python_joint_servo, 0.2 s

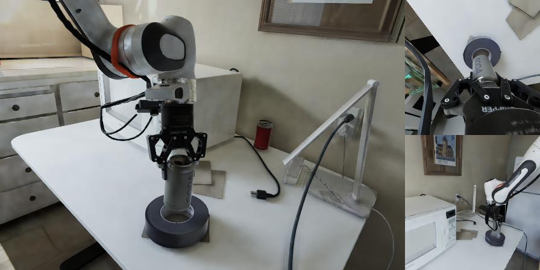R joints -47 3 36 -140 -25 133 122, 430 -135 153, -17 -25 -95, 90 -43 -5, 64. Camera 58 -508 479, 71 59 -39, 66 -75 7
arm.servo_j([-0.817, 0.049, 0.628, -2.439, -0.434, 2.320, 2.135])
arm.gripper.move(0.064)

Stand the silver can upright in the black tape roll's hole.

arm.servo_j([-0.811, 0.053, 0.627, -2.461, -0.471, 2.365, 2.210])
arm.gripper.move(0.024)
